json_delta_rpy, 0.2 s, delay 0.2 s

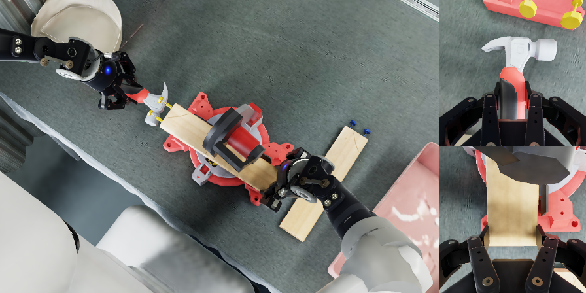R 398 -140 65, -1 32 -95, 100 4 0, 61. L 401 241 40, 24 -35 -90, -94 -32 -12, 37. Camera 138 -179 1102, 24 16 -96, 56 -83 0

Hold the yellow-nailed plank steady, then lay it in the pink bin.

{"right": {"grip": 0.22}, "left": {"position": {"x": 3.0, "y": 0.3, "z": -5.0}, "rotation": {"roll": -0.7, "pitch": 1.7, "yaw": 1.6}, "grip": 0.00}}
